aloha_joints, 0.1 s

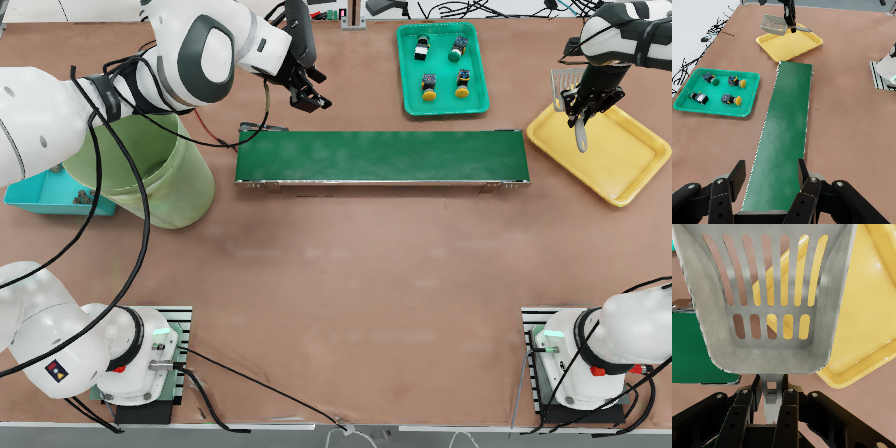R joints -3 10 2 -118 -4 113 0, 498 -540 183, -27 -5 -96, 4 -100 4, 25. L joints -45 -3 7 -122 -40 142 68, 457 69 362, 10 -60 -80, -99 -17 0, 60. Camera -47 29 1034, 32 2 -95, 0 -100 -2
[-0.793, -0.056, 0.114, -2.132, -0.690, 2.479, 1.192, 0.68, -0.051, 0.179, 0.043, -2.061, -0.069, 1.966, 0.001, 0.28]

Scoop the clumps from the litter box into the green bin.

[-0.794, -0.048, 0.115, -2.126, -0.690, 2.481, 1.192, 0.68, 0.016, 0.156, 0.096, -2.014, 0.094, 1.864, 0.301, 0.00]
